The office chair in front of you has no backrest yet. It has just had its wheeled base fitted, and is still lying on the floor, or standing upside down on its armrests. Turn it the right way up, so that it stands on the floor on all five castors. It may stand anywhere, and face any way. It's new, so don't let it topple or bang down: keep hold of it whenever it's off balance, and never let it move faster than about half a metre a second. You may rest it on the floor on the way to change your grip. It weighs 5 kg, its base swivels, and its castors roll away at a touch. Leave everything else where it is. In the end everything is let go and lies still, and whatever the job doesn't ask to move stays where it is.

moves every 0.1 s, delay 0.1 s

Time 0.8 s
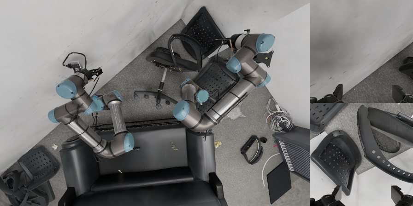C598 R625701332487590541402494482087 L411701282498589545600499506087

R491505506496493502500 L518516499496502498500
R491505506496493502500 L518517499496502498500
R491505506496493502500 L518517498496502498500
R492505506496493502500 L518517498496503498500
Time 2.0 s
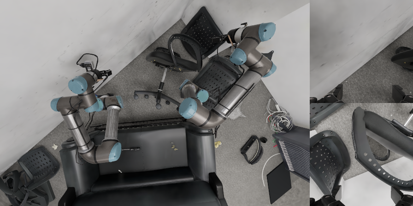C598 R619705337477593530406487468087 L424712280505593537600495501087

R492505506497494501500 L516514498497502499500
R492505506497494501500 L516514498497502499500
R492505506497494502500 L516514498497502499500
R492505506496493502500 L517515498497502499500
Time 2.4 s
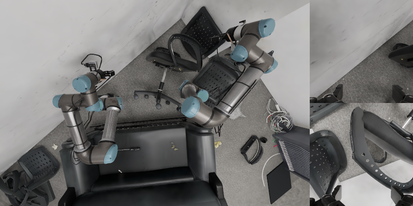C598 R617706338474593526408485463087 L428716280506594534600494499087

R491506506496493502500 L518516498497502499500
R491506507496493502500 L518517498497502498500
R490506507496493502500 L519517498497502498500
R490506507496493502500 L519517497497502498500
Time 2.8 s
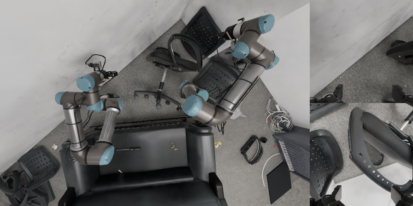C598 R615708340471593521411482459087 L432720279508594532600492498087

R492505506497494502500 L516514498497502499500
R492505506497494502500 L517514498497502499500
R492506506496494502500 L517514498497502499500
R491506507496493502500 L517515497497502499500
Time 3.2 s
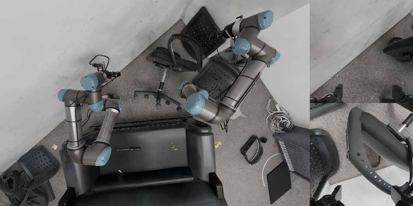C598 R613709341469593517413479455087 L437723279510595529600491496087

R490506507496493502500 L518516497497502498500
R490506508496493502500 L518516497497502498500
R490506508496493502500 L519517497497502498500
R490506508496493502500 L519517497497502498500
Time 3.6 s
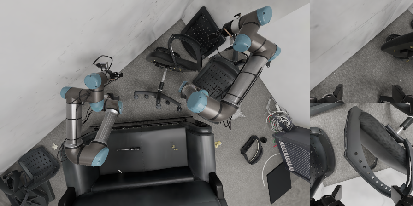C598 R611711343466593512416476451087 L441727278511596527599490495087

R492506506497494502500 L517514498497502499500
R492506506497494502500 L517514498497502499500
R492506506497494502500 L517514498497502499500
R491506507496493502500 L518515497497502499500
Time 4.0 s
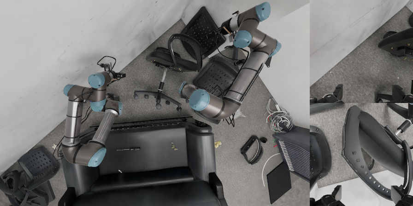C598 R609712345464593507419473447087 L445730277513596524599488493087

R490506507496493502500 L519516497497502498500
R490506508496493502500 L519516497497502498500
R490506507496493502500 L519516497497502498500
R490507507496493502500 L519516497497502498500
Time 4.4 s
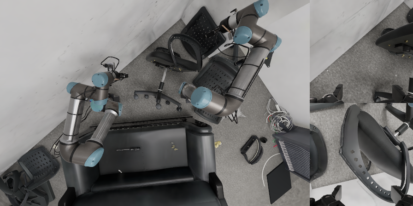C598 R607714346462593502423470444087 L449734277515597522599487492087

R492506506497494502500 L517514497497502499500
R492506507497494502500 L517514497497502499500
R492506507497494502500 L517514497498502499500
R491506507496494502500 L518515497498502499500
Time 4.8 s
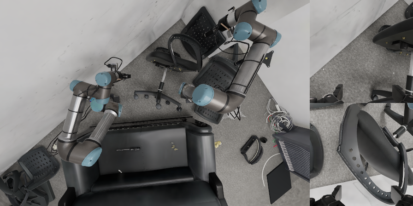C598 R605715348461592498426467441087 L454737276516597519599486491087

R490506507496493502500 L519516497498502498500
R490506507496493502500 L519516497497501498500
R490506508496493502500 L519516497497501498500
R491507508496493502500 L519516496497502498500
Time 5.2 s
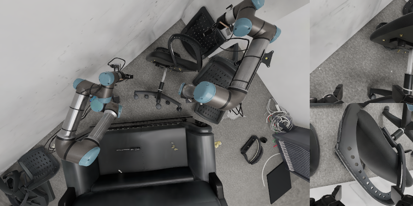C598 R602717349459591492430464438087 L458741275517597517598484490087

R492506507496494502500 L517514497497502499500
R492506506496494502500 L517514497498502499500
R492506506496494502500 L517515497498502499500
R491506507496493502500 L518515497498502499500
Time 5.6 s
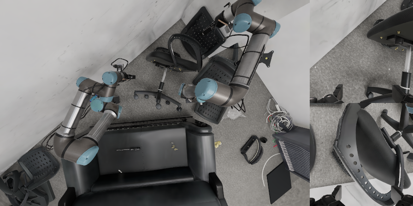C598 R600718351458590487434460436087 L462744275519597515598483488087

R491506507496493502500 L518516496497502499500
R491506507496493502500 L519516496497502498500
R490507507496493502500 L519516496497502498500
R490507507496493502500 L519516496497502498500
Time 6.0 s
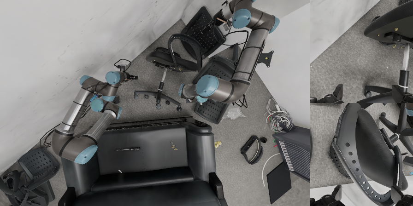C598 R598720353458589482439457434087 L467748274520597512597482487087

R492506506497494502500 L517514497
R492506506497494502500 L517514497
R492506507497494502500 L517514497498501499500
R492506507497493502500 L518515497498501499500
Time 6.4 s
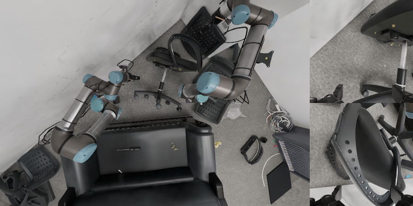C598 R596721354457587477443454432087 L471752273521597511597480486087

R491506507496493503500 L518515497497502499500
R491506507496493503500 L519516496497502498500
R491506507496493503500 L519516496497502498500
R491506507496493502500 L519516496497502498500
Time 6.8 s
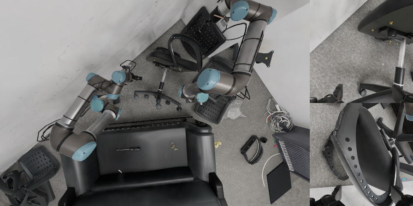C598 R594723356457586472448451430087 L475755272522597508597479485087

R492506506497494502500 L517514497
R492506506497494502500 L517514497
R492506506497494502500 L517514497498502499500
R492506506496494502500 L518515496
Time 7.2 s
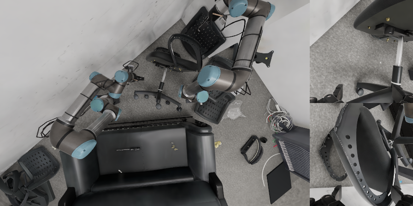C598 R592724357457584467452448429087 L479759272524597506596478485087

R492506506496493502500 L518515496498502499500
R491506507496493502500 L519516496498502498500
R491506507496493502500 L519516496497502498500
R491506507496493503500 L519516496497502498500
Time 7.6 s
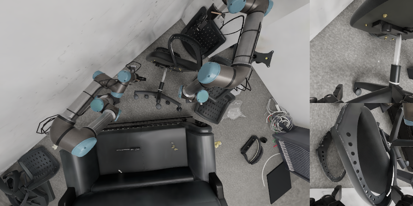C598 R590726359457582462457445429087 L484762271525597504596476483087

R493505506497494502500 L517514496498502499500
R493505505497494502500 L517514496498501499500
R493506505497494502500 L517513497498501499500
R493506505496493502500 L518514497498502498500
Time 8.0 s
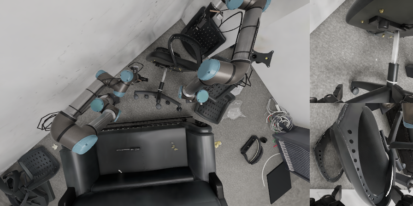C598 R588727360458580458462442428087 L488766270526597502595475483087

R492506506496493503500 L519514497498502498500
R492506506496493503500 L519515497498502498500
R492506506496493503500 L520515497498502498500
R492506506496493502500 L520515497498502498500
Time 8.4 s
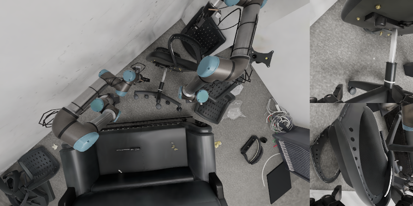C598 R587728362458578453467439428087 L492770269527596500595473482087

R493505505497494502500 L517513497
R494505505497494502500 L517513497498502499500
R494505505497494502500 L517513497
R493505505496493502500 L518513497498502499500
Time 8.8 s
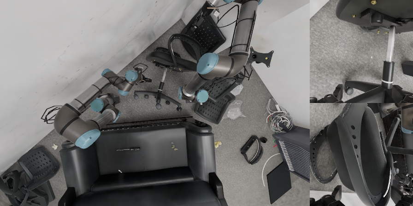C598 R585729363459576449472436428087 L496773268528596498594472481087

R493505505496493502500 L519514497498502498500
R493505505496493503500 L520515497497502498500
R493506505496493503500 L520515497497502498500
R493506505496493503500 L520515496498502498500
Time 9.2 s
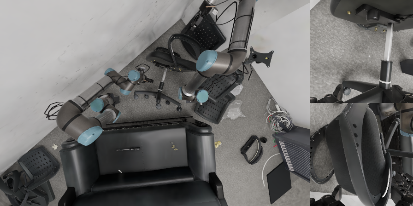C598 R583731364461573444477433429087 L501776267529596495593471480087

R494505505497494502500 L517513497
R494505504497494502500 L517513497498502499500
R494504504497494502500 L517513497
R494505504496493502500 L518514497498502498500
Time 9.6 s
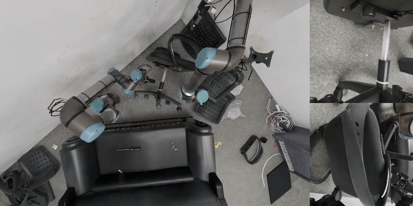C598 R582732365462571440482431430087 L505780267530595493593469479087

R494505504496493502500 L519515496498502498500
R494505504496493503500 L520515496498502498500
R494505504496493503500 L520515496498502498500
R494505504496493503500 L520515496497502498500
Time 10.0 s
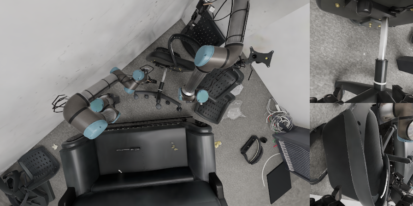C598 R581733366465568436487428431087 L509784266531595491592468478087

R495504504497494502500 L517513497498502498500
R495504504497494502500 L517513497498502498500
R495504503497494502500 L517514497498502498500
R495504503496493502500 L518514497498502498500
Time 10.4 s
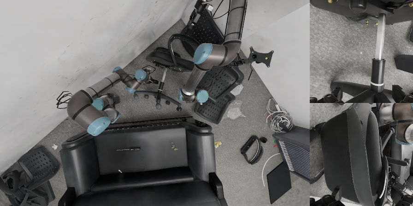C598 R579734367467565432492426433087 L513787265532594489591466477087

R495504503496493502500 L519515496497502498500
R495504503496493503500 L519515496497503498500
R496504503496493503500 L519516496497503498500
R496504503496493503500 L519515496498503498500
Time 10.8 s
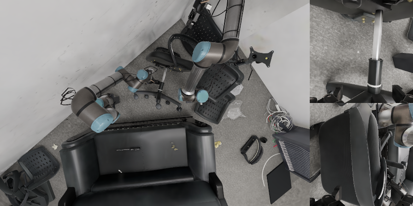C598 R578735368469563428497424435087 L517791264534593486590464476087

R496504503497494502500 L517514497498502498500
R496504503497494502500 L516513497498502499500
R496503502497495502500 L514512497
R497503502498495502500 L513511497498502499500
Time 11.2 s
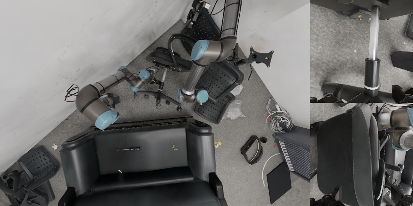C598 R577735368472560425502422437087 L521794263534592484589462475087

R497503502498496501500 L512510497
R497503502498496501500 L512509497
R497503501498497501500 L511509498499502499500
R497503501498497501500 L510508498
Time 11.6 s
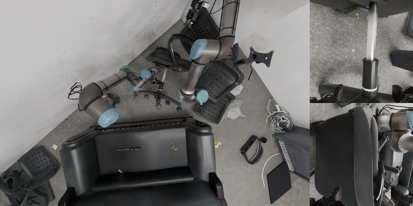C598 R577736369474558423505421438087 L524796262535592482589462474087

R498503501498497501500 L509507498
R498502501499497501500 L508506498499501499500
R498502501499497501500 L507506498
R498502501 L506505499
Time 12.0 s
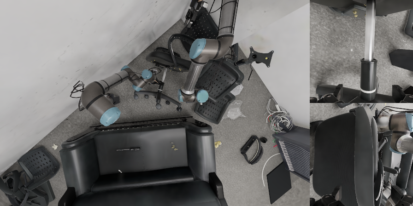C598 R576736369475557422507421440087 L526798262535592481588461474087

R498502501 L506505499499501499500
R498502501499498501500 L505504499
L505504499
L505503499
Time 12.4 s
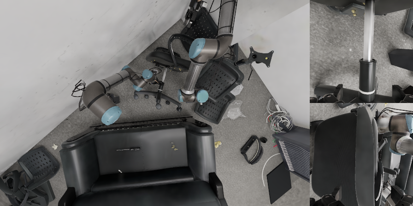C598 R576737369476556421509420440087 L527799261535591481588460473087

L505503499
R500500500499499500500 L504503499
L504503500499501499500
R500500500 L504503500
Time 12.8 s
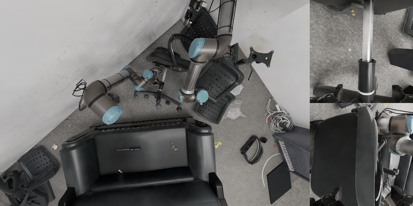C598 R576737369476556420509420441087 L528800261536591480588460473087

R500501500 L504503500
R499501500499499501500 L504503500
L504503500
L504502500
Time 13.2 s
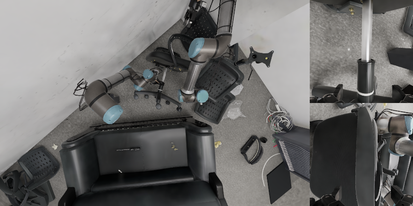C598 R575737369477555420510419442087 L529801261536591479587459473087

L504502499
L503502499
L502501500
hold
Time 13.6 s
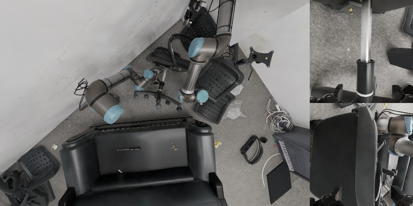C598 R575737369477555420511419442087 L529801261536591479587459473087

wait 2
R499503497 L503506499
R498505493 L505511497
R497507489 L507516496
R496507486 L508519495
R496508485 L509521494
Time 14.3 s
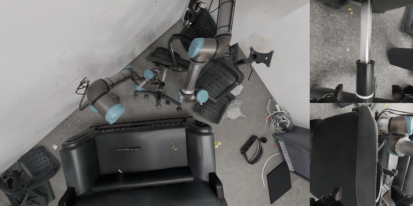C598 R575739368477554419511419442087 L531804260536591479587459473087

R495508484 L509522494
R496507486 L508520495
R496507486 L508520495
R496507485 L507520495
